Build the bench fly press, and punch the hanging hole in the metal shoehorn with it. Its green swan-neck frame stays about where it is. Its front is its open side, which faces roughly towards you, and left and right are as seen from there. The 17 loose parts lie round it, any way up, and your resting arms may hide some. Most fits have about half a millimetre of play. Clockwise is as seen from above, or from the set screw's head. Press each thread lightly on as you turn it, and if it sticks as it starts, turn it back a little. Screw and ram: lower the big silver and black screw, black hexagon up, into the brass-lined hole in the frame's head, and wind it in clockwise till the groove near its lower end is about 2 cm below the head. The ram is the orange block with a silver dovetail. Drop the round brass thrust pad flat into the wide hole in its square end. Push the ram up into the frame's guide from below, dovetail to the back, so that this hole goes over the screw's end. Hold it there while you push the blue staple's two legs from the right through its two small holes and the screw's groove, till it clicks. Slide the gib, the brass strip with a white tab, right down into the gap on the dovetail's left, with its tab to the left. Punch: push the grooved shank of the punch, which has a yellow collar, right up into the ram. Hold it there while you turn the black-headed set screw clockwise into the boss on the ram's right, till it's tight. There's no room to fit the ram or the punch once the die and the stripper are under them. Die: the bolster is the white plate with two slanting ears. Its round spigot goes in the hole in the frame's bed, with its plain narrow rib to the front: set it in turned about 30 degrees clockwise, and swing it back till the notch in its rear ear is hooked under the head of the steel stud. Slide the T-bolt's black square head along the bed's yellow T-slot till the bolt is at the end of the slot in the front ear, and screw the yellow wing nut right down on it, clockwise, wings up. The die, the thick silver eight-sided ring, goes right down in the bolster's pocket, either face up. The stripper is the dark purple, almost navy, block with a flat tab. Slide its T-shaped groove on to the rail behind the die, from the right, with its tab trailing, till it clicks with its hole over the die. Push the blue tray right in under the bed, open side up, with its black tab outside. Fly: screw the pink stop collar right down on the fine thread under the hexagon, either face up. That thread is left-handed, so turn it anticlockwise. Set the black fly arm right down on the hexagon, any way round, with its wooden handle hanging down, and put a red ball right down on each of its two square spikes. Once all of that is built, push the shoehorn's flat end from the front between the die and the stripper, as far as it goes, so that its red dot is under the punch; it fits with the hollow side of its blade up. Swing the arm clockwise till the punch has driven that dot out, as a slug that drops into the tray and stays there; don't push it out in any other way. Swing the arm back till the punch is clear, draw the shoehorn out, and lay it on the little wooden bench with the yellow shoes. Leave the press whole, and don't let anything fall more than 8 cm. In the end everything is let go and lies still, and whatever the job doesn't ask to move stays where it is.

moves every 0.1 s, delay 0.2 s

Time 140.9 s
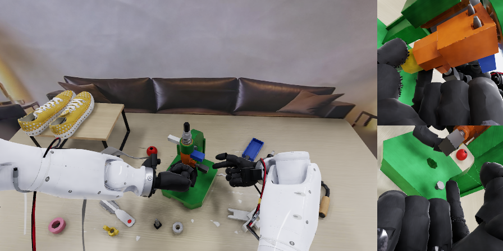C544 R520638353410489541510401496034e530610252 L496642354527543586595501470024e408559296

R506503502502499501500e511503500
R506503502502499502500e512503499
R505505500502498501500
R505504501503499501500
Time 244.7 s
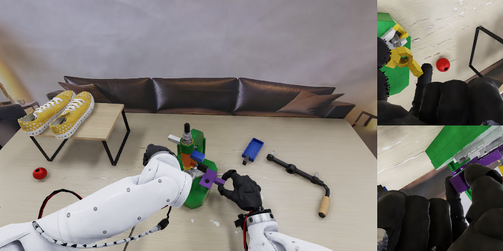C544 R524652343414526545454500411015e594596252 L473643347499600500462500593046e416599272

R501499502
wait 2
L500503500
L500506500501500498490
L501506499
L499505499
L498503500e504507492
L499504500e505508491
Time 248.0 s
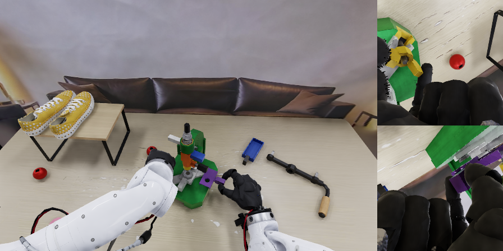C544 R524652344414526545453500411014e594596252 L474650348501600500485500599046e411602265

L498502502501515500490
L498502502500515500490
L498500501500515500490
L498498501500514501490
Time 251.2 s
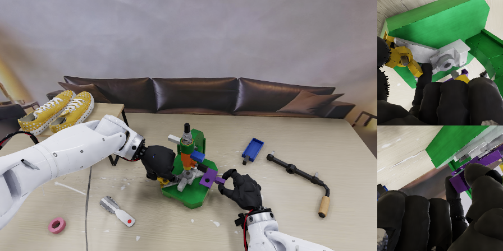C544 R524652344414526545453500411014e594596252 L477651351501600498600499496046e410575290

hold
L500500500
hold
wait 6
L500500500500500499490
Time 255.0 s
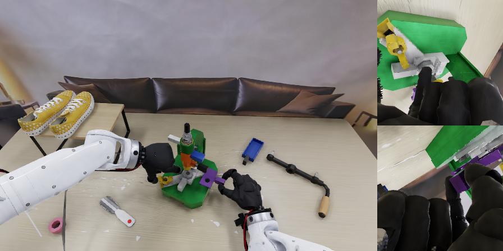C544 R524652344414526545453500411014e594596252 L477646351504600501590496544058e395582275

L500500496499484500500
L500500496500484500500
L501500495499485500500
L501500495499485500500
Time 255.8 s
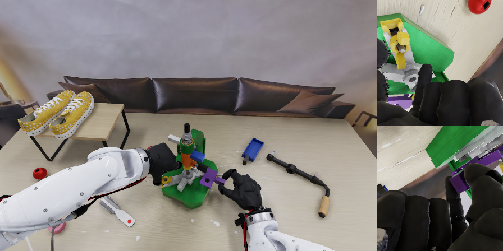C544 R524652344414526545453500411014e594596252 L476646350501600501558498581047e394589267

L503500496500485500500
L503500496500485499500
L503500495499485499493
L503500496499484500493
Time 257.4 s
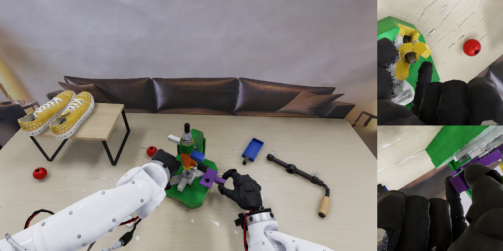C544 R524652344414526545453500411014e594596252 L476652349500600500508500600038e407600264

L501504498
L501502499
L500501499499500500462
L500501499499500500462
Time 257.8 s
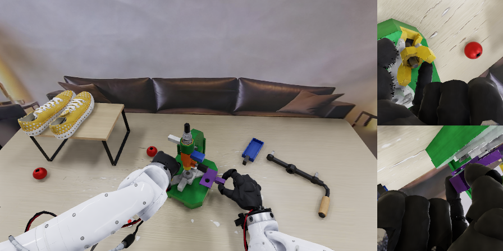C544 R524652344414526545453500411014e594596252 L476654348500600501506499600038e407601264

L500501499500500500482
L500501499500499500482
L500501499500499500482
hold
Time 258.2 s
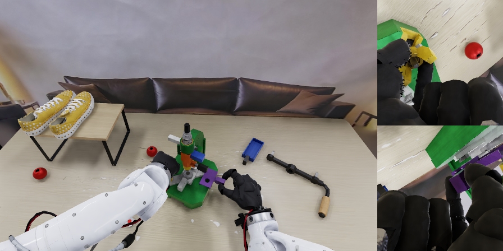C544 R524652344414526545453500411014e594596252 L476654348500600500506500600022e407601264

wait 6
L500500500500507500490
L500501500500513500490
L499500500500514500490
L499499499499514500490
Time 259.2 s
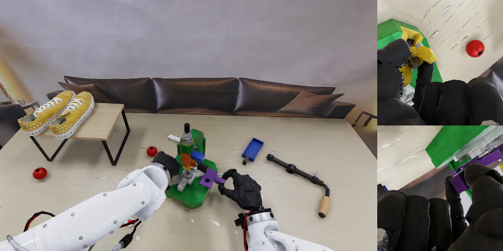C544 R524652344414526545453500411014e594596252 L477654348500600501510499600022e407600264

L499499500499515500490
L499499500500515500490
L499499501501514500490
L499501501500514500490
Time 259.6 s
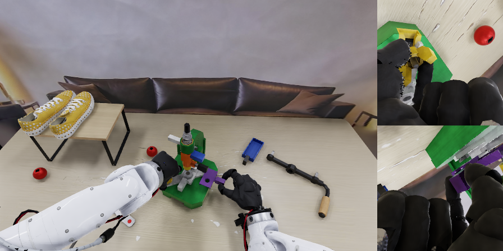C544 R524652344414526545453500411014e594596252 L477654348500600500533500594021e401597264

L499501501500515500490
L499500501500515500490
L499500500500514500490
L499500500500514501490
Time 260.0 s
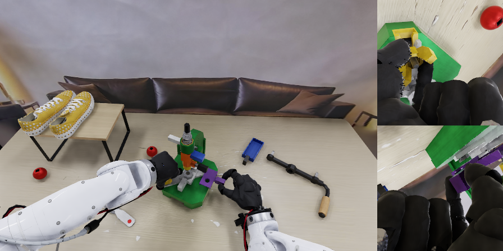C544 R524652344414526545453500411014e594596252 L477654348500600500553500585021e397593265

L499500501500515501490
L499499501500515500490
L499499501500514500490
L499499501500514500490
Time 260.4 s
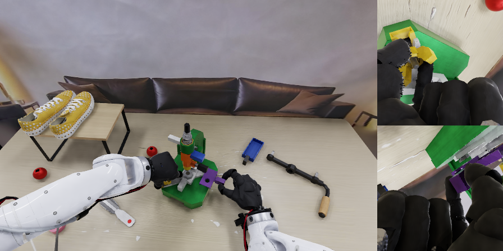C544 R524652344414526545453500411014e594596252 L477654348500600500570500572021e396590268

L499500501500514500490
L499500501500514500490
L500500501500514500490
L500500501500515500490
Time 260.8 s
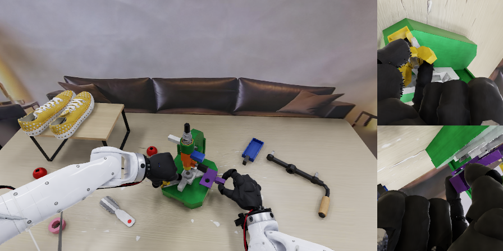C544 R524652344414526545453500411014e594596252 L477654348500600500581500558021e396587271

L500500501500515500490
L500499501500514501490
L500499501500514501490
L500499502500514500490
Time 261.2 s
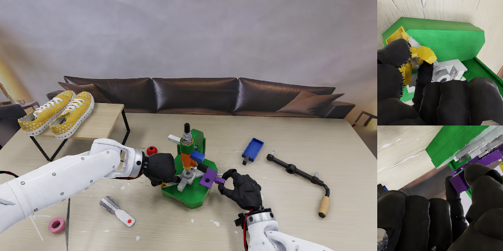C544 R524652344414526545453500411014e594596252 L477655348500600500593500537021e398584277

L500499502500514500490
L500499501500514500490
L500499501500515500490
L500500502500515500490
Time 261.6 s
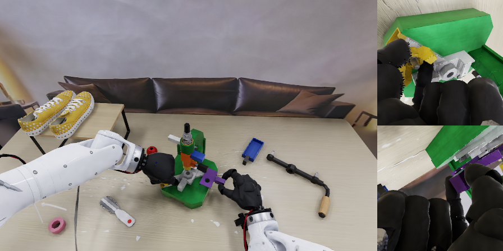C544 R524652344414526545453500411014e594596252 L477655348500600500599500516021e402580282

L500500502499508501490
hold
L500499501
L500498501
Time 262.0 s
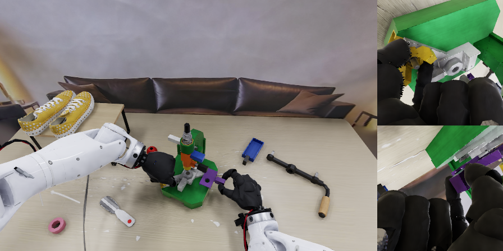C544 R524652344414526545453500411014e594596252 L477655348500600500600500501021e407577288

L500500500
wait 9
L500500500500500500519
L500500500500500500519
L500500500500500500513
hold
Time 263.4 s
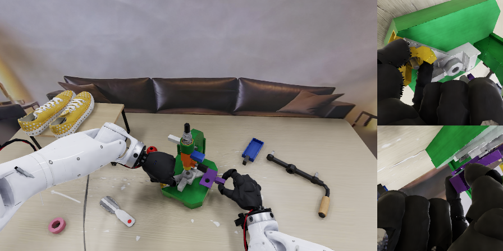C544 R524652344414526545453500411014e594596252 L477655348500600500600500501022e407577288

hold
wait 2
L500490500500497500500
L500480500500493500500
L499477501500490499500
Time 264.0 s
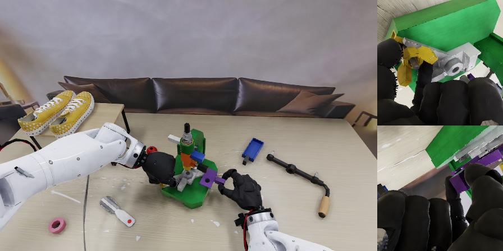C544 R524652344414526545453500411014e594596252 L477655348500600500600500501033e407577288

L500479500500489499500
L499488500501487500505
L499494500501485500505
L499499498500484500505
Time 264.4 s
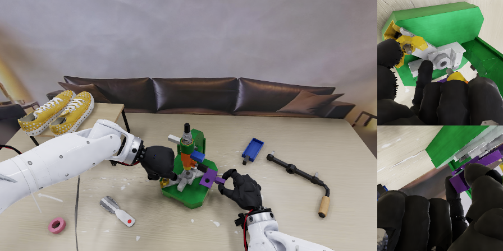C544 R524652344414526545453500411014e594596252 L477647349499600499599501517034e399578283

L499499498500485499500e489504486
L499499498500485499500e490503487
L497501499500484500500
L499500498500484500506
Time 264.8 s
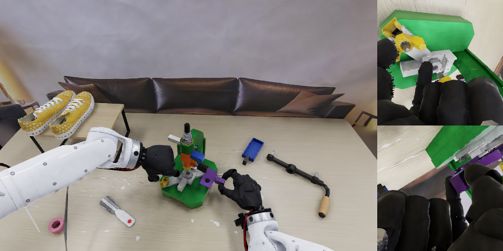C544 R524652344414526545453500411014e594596252 L476646349500600499592500540038e395580276

L498499499500484500506
L499499499500484500506
L499500499500484500500
L500499498500485499500
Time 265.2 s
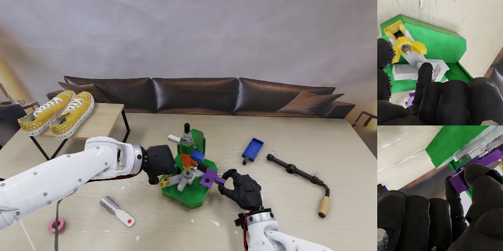C544 R524652344414526545453500411014e594596252 L475646349499600499579501561044e393583272

L499499499501485499500
L498499499501484500506
L499500498500484500506
L502499499500484499505
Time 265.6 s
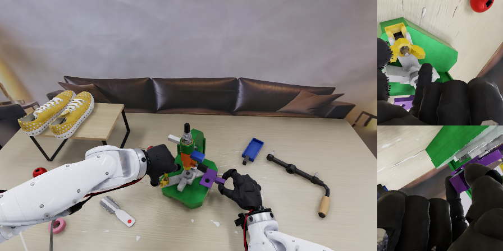C544 R524652344414526545453500411014e594596252 L474646349500600500563500578047e392586268

L502499499500484499500
L502499499500485499505
L501499499500485499500
L501498500500484500505
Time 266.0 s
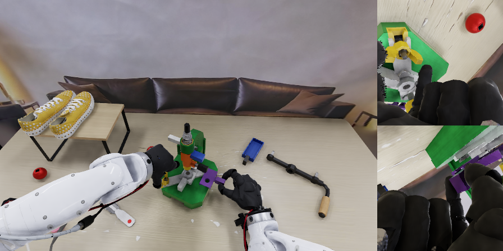C544 R524652344414526545453500411014e594596252 L474646349499600500542500591052e395590266

L502499500500484500500
L503500500500485499500
L501501499500485499500
L501504500500489499500
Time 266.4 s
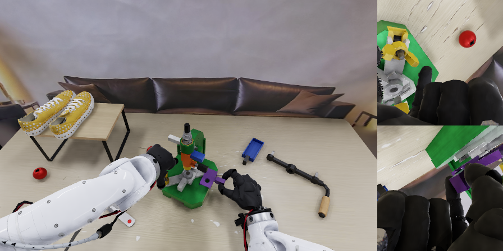C544 R524652344414526545453500411014e594596252 L473646349499600500520500598057e399593266

L501507500500493499500
L500508500500495500500
L500508499500496500500
L501509499500496500500
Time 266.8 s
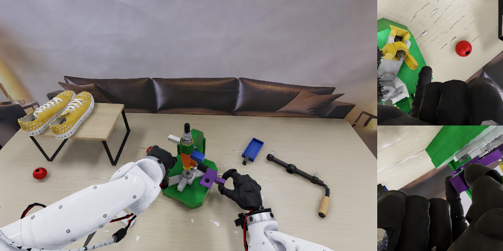C544 R524652344414526545453500411014e594596252 L473648349500600500506500600057e402596266

L500509499500496501500
L501506499
L500503500
hold
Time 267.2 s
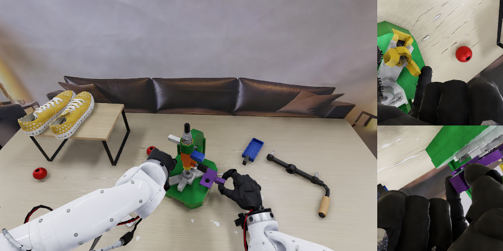C544 R524652344414526545453500411014e594596252 L473651348500600500500499600057e405598266

L500501501500500500460
L500501500500500500460
L500500500500500500460
L500500500500500500460
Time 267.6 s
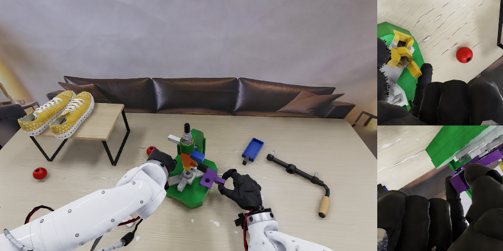C544 R524652344414526545453500411014e594596252 L473651348500600500500500600047e405598266

L500500500500500500460
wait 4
L500501501500506500490
L500501502499513500490
L499501502499515500490
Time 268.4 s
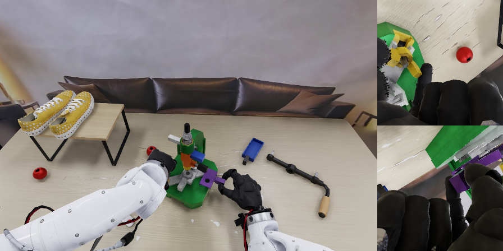C544 R524652344414526545453500411014e594596252 L473651348500600501502499600047e404598266

L499499502500515500490
L499499502500515500490
L499499502500515500490
L499501502500515500490
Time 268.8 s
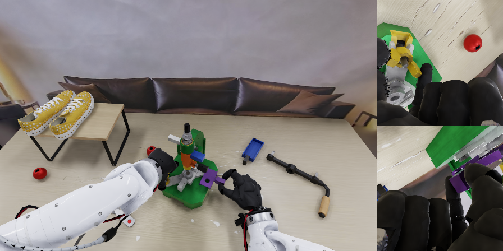C544 R524652344414526545453500411014e594596252 L474651349500600500523500597047e400595266

L499503502500515500490
L500504502500514500490
L499504502500514501490
L499502502500515501490
